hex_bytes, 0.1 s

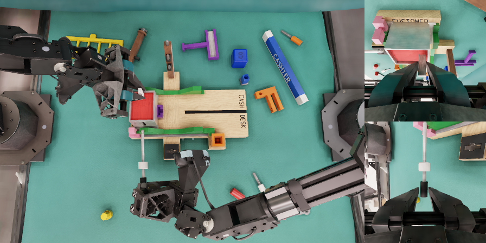R -88 589 -25, -67 68 30, 72 69 5, 14. L -104 560 193, 48 88 0, -1 1 100, 13. Camera 673, 0 98 22, 100 0 0

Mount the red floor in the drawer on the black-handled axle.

800800800800800800FFF800800800800800800FFF
